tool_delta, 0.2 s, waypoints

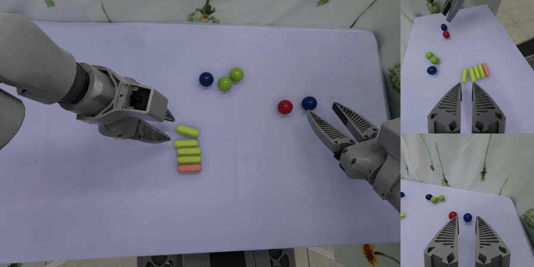R 298 557 170, -24 61 75, 95 0 30, 53. L -43 570 136, 45 89 -2, -18 6 -98, 33. Camera 622, 5 98 21, 100 -5 0

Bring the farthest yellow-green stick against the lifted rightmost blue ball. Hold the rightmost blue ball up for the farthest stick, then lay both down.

R504501503501500499499 L504491499497498504499
